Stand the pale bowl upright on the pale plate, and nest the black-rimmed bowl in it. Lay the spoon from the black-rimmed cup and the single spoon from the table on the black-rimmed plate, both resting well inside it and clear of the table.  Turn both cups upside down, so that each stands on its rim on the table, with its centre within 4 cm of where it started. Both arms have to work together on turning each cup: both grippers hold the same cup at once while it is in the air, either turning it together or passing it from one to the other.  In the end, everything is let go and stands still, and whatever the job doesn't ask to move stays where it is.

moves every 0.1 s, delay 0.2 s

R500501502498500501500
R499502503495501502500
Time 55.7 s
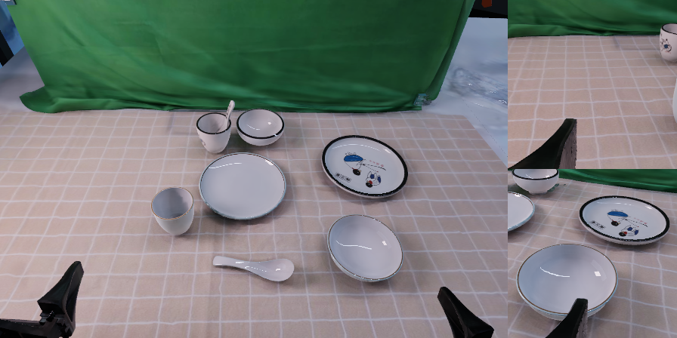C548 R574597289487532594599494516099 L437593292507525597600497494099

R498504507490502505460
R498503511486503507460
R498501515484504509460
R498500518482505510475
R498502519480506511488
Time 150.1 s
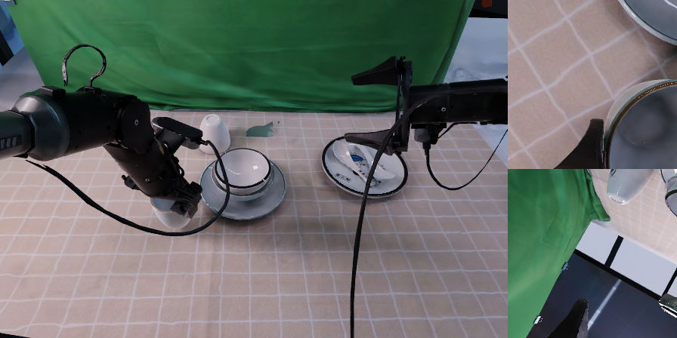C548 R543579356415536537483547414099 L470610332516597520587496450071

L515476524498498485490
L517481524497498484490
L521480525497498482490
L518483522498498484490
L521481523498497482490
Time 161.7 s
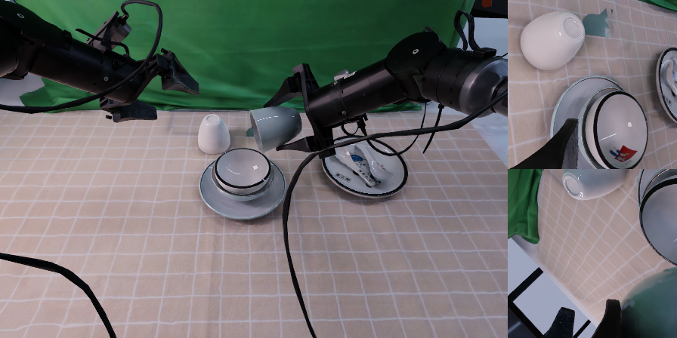C548 R510587350433568530533563430066 L466580358557568547580441488097

R487497499512497487490 L447509503500489517500
R486497499513497487490 L446508503501489517500
R486496500513497487490 L447509502500490517500
R485498500513497487490 L446508502501490518500
R485499500513497487490 L446508502501489518500
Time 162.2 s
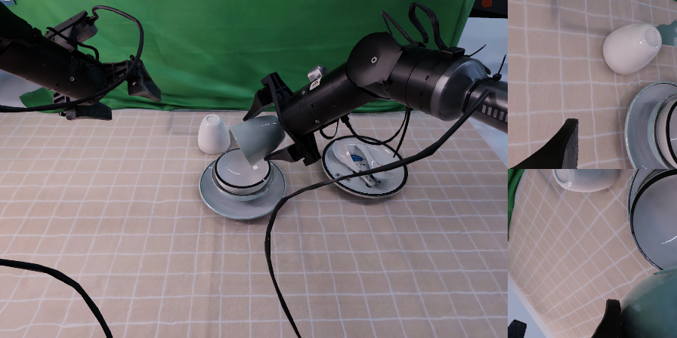C548 R504589346445577533551562441066 L448582359536578552591460497097

R485501501512497488490 L447506502501489517500
R484503501512496487490 L447507502501489517500
R483505501512496487490 L446507502501490518500
R483504500511496488490 L449506502501491517500
R481506497512495485490 L449505501501491517500
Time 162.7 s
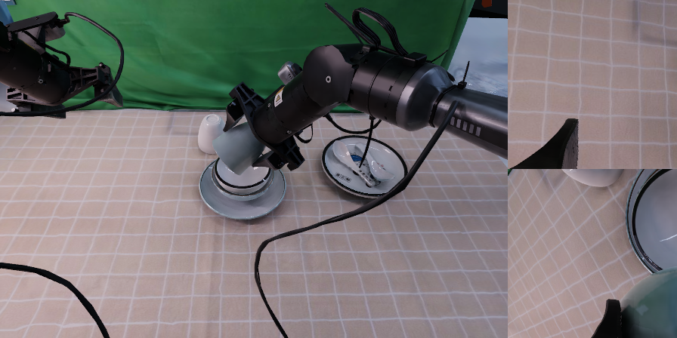C548 R498591344456581539565558452066 L432584359515582555597478506097

R479508496513493483490 L449506501501490516500
R476510494514492481490 L463505501501493512500
R475511494515492480490 L476505501501495507500
R475512494515492480490 L487505501501497504500
R475512494515492480490 L491506501501498502500
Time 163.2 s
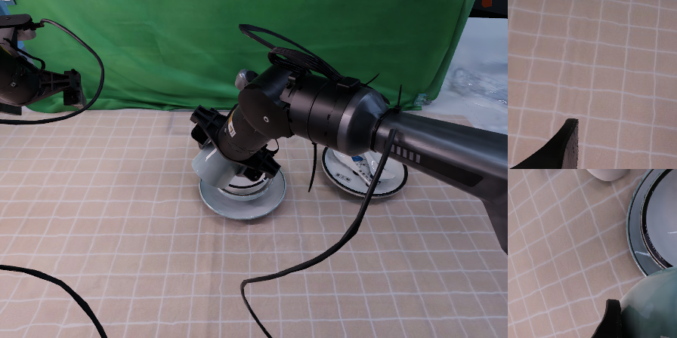C548 R488596340474584548584545468066 L416584359494583556599497515097

R475513494515492480490 L493505501
R475514494515492479490 L493504501
R475516494515492479490 L493503501
R475518494515491479490 L493503501
R478523495513492482490 L493503501
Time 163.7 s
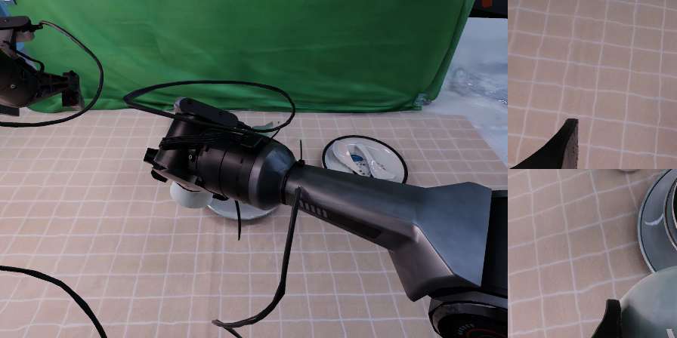C548 R478603335491580560597522486066 L416584359493583556599497516097

R481525496512493484490 L493503501
R488518499508495490490 L493503501
R492516502506497494490 L493503501
R496514504505498496490 L495502501
R496514505505499498490 L497502500
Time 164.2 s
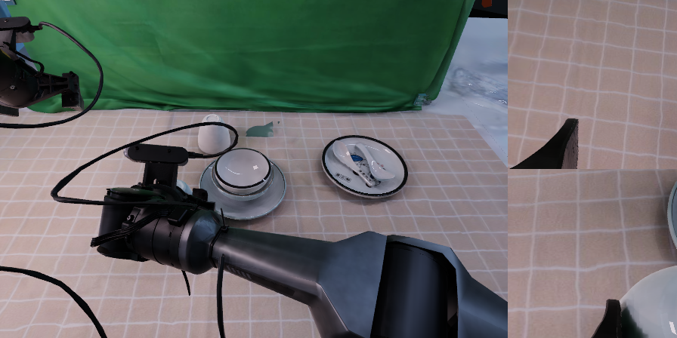C548 R470614332500574568600503497066 L415585359492582557599498516097

R496510504504499499490 L498502500
R496510503503498500490 L499502500
R497509503502498500490 L499502500
R497508503502498500490 L499502500
R497510502502498500490
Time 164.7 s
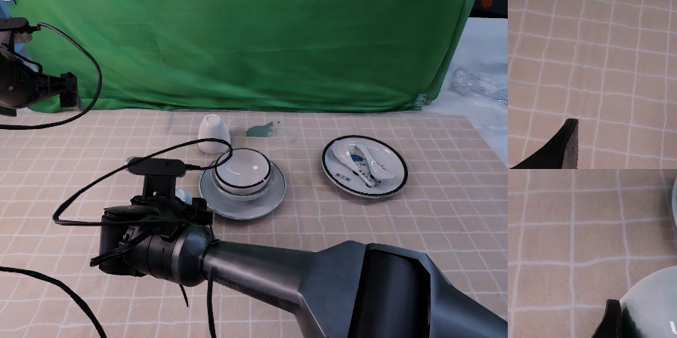C548 R471619332503572569600501495066 L414585359492582557599498517097

R498509502502498499490
R498509502502498499490
R497509502502497499490
R497507502502497500490
R497505502502497500490
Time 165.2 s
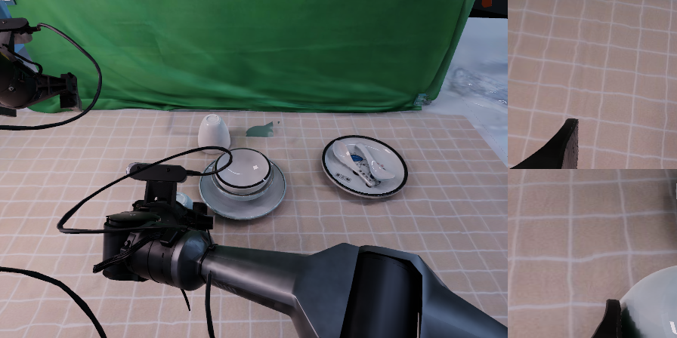C548 R471622333503572570600500495066 L414585359492582557599499517097

R497502502
R498502502
R498502502
R498502502
R498502502
R498502502
R498502502
R499502501
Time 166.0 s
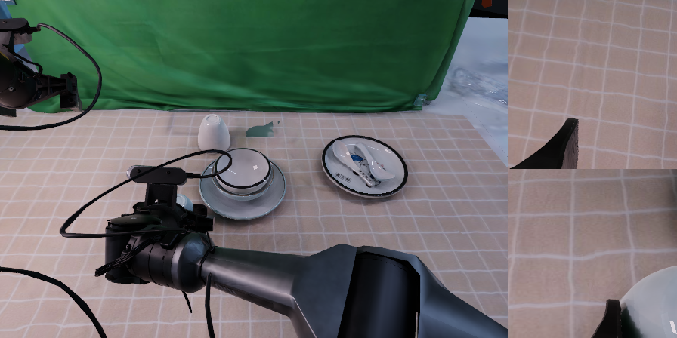C548 R470623333502571570600501496066 L414585359491582557599499517097

hold
hold
hold
R500501500500500500523
R500501500500500500523
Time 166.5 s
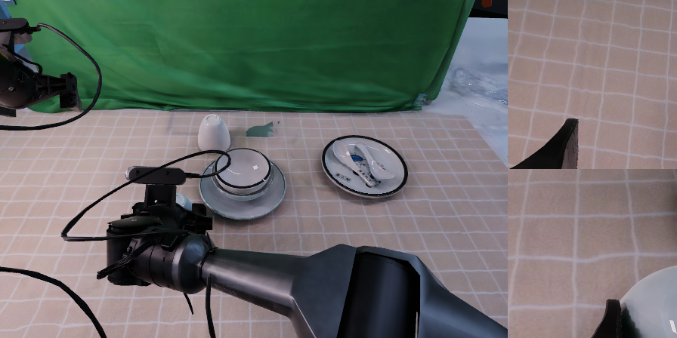C548 R470623333501570571600500498066 L414585359491582557599499517097

R500501499499500500520
hold
hold
hold
hold
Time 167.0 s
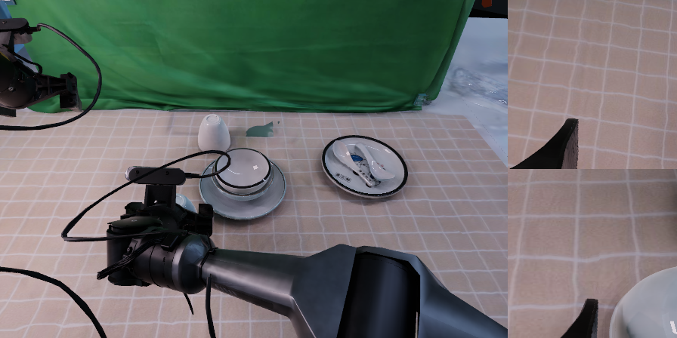C548 R470623333501570571600501498088 L414585359491582557599499517097

R501497497
R501493494
R500482488
R500472481
R505465476499500500500
R510463473498499498500
R522471473495496496511
R531478474493493495511
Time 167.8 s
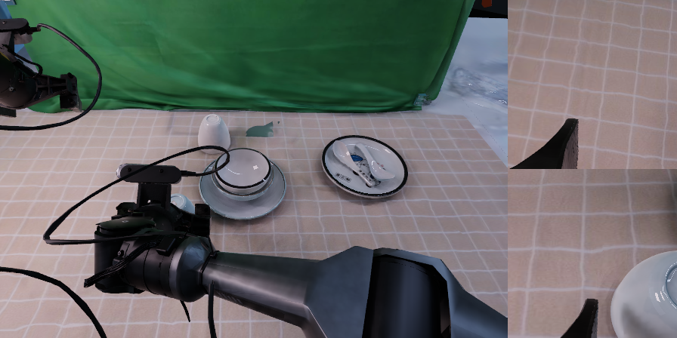C548 R469615327500571571600502499088 L414585359491582557599499517097

R530486480493494495506
R530491482493492496500
R533493482492490497500
R538495481491489496500
R528495488494492498500
